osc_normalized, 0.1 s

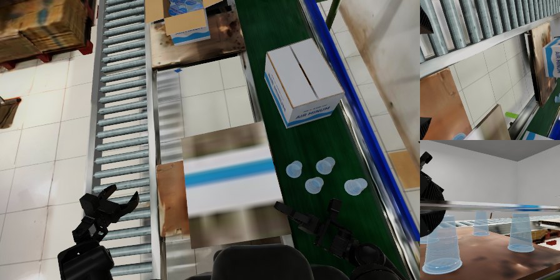R 244 -113 105, 60 80 0, -1 0 -100, 7. L 368 443 185, 76 -31 -56, -37 -93 1, 94. Camera 160 -2 1032, 38 12 -92, -9 -98 -16

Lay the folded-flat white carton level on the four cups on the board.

[0.000, -0.004, -0.004, 0.000, 0.000, 0.000, 1.00, 0.000, 0.000, 0.000, 0.000, 0.000, 0.000, -1.00]
